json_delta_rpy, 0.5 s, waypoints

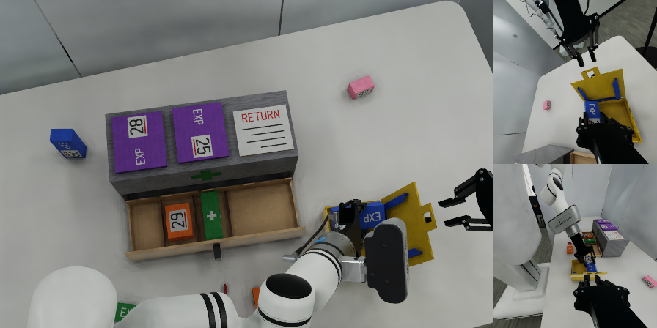R 288 -291 158, 5 75 -66, 100 -7 0, 21. L 321 -180 76, 39 -53 -75, -86 7 -50, 35. Camera 164 37 900, 33 -7 -94, -22 -98 0

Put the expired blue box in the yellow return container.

{"right": {"grip": 0.35}, "left": {"position": {"x": -1.1, "y": 0.0, "z": -27.0}, "rotation": {"roll": 0.0, "pitch": 0.2, "yaw": 0.0}, "grip": 0.48}}
